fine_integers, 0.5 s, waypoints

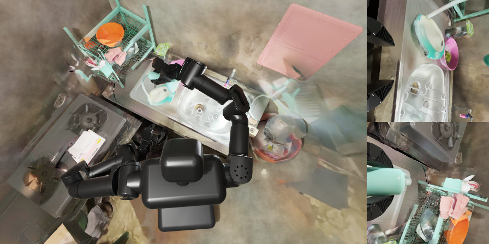R 588 133 348, 31 68 -67, 95 -28 15, 47. L 345 135 141, 78 -37 -51, -43 -90 0, 61. Camera -33 -3 1311, 32 -2 -95, -7 -100 -1
58837,13292,34836,-20070,-16071,-10282,4677,34529,13476,14065,24894,-5708,14231,6140

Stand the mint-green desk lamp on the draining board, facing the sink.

58932,14286,32222,-20035,-16104,-10267,145,34513,13464,14046,24884,-5713,14241,6166
